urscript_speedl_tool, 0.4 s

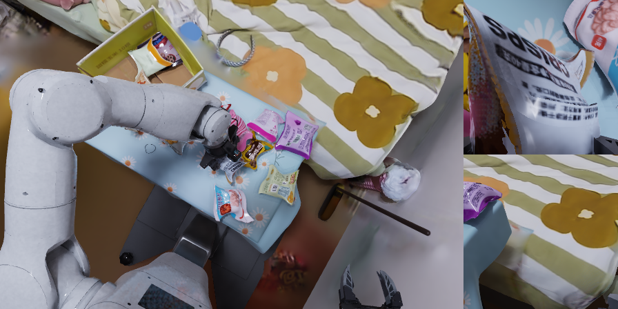R 338 794 -266, 9 58 81, 99 1 -12, 79. L -22 932 33, 16 93 -34, -63 -17 -76, 57. Camera 1039, 0 100 5, 100 0 0

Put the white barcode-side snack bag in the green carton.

speedl(in_tool([0.000, 0.000, 0.000, 0.00, 0.00, 0.00]), a=5) # right
rq_move(0) # right
speedl(in_tool([-0.015, 0.005, -0.018, -0.01, -0.07, 0.10]), a=5) # left
rq_move(82) # left
